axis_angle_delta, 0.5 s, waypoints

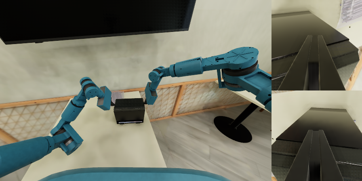R 597 -77 182, 16 21 -96, -98 -7 -18, 0. L 576 184 181, 39 -23 -89, 92 7 38, 0. Base. Camera 57 0 684, 82 1 -58, 1 -100 0

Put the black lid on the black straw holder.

right position: 0.2 -0.3 -0.4; rotation: 0.72 0.29 -0.63 0.4
left position: 0.1 0.4 -0.4; rotation: -0.38 0.13 -0.92 0.4
base: 0.0 0.0 0.0
